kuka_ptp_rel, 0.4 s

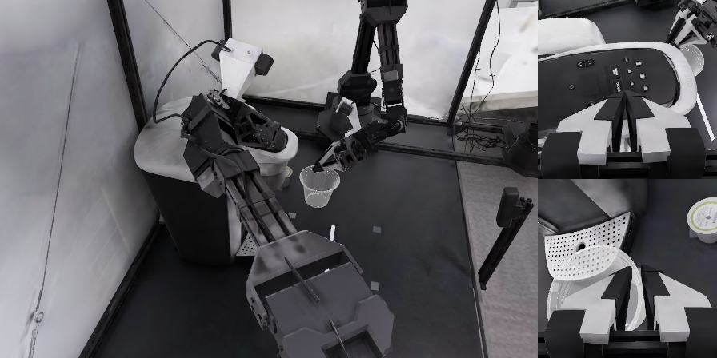R joints 20 5 41 117 -70 -19, 56 -139 128, 81 24 -54, 0 -92 -40, 8. L joints 38 -7 3 -41 58 63, 184 52 358, -9 -79 -61, -97 19 -11, 0. Camera 11 654 800, 16 -72 -67, -98 -22 0

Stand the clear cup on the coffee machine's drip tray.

R: PTP_REL {A1 -5.62, A2 5.39, A3 -7.62, A4 -2.23, A5 2.27, A6 -3.74}
R: GRIP(5.4)
L: PTP_REL {A1 0.03, A2 0.15, A3 -0.29, A4 -0.06, A5 0.27, A6 0.22}
